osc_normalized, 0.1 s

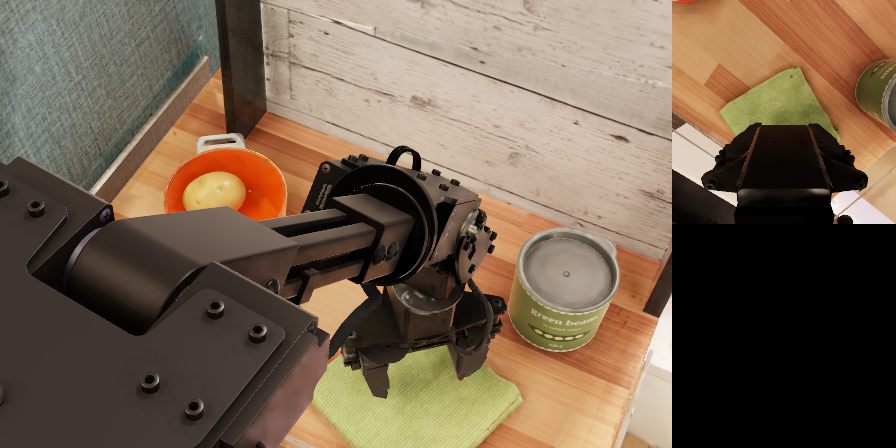R 259 -22 45, 4 1 -100, 66 -75 2, 43. Camera -21 -115 595, 52 28 -81, 47 -88 0

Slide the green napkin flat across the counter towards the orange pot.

[0.002, -0.003, 0.004, 0.000, 0.000, 0.000, -0.76]
